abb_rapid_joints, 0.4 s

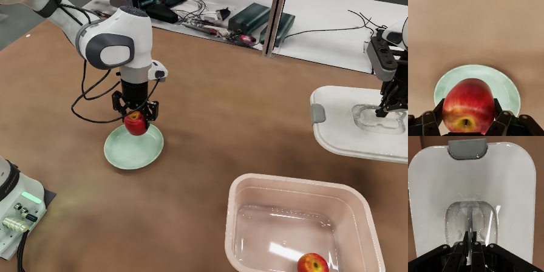R joints 28 -2 -9 -126 0 123 -83, 493 -360 241, 0 0 -100, 98 22 0, 8. L joints -14 5 -20 -143 -1 135 -38, 337 309 80, -22 7 -97, 10 -99 -10, 75. Camera -102 -99 733, 57 22 -79, 36 -93 0
T_ROB_R: MoveAbsJ [27.9,-1.7,-9.3,-125.9,-0.4,123.4,-83.1], vmax, fine, tool0;
T_ROB_R: g_MoveTo 8.1;
T_ROB_L: MoveAbsJ [-13.6,5.3,-19.6,-143.5,-0.9,134.6,-38.0], vmax, fine, tool0;
T_ROB_L: g_MoveTo 75.3;

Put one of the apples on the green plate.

T_ROB_R: g_MoveTo 0.0;
T_ROB_L: MoveAbsJ [-13.5,7.5,-19.7,-143.7,0.0,136.7,-38.7], vmax, fine, tool0;
T_ROB_L: g_MoveTo 34.9;
